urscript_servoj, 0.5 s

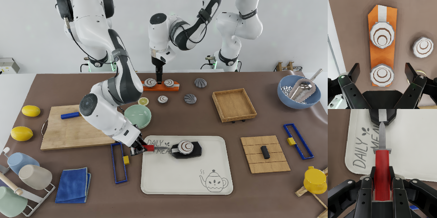R joints 24 31 -10 -89 35 123 -94, 660 -109 85, -2 43 -90, 100 6 1, 24. L joints -36 -1 -30 -132 1 131 -150, 251 -35 73, 0 0 -100, 100 -4 0, 88. Camera 1044 -44 891, -58 3 -81, 3 100 1
servoj([0.4243, 0.5417, -0.1716, -1.5542, 0.6138, 2.1391, -1.6481]) # right
rq_move(185) # right
servoj([-0.6212, -0.0138, -0.5173, -2.2970, 0.0113, 2.2894, -2.6111]) # left
rq_move(0) # left

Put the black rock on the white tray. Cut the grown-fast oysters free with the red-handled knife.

rq_move(255) # right
servoj([-0.6206, -0.0181, -0.5180, -2.3011, 0.0125, 2.2916, -2.6132]) # left
